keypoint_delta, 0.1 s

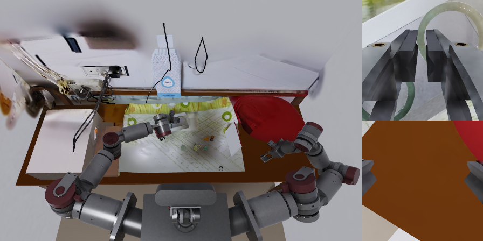R 456 1133 443, -2 95 31, 75 -19 63, 82. L -56 1237 706, 19 87 45, 96 -6 -28, 8. Camera 1280, -1 87 49, 100 2 0

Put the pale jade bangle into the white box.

R502500501 L500510499512498497486500504
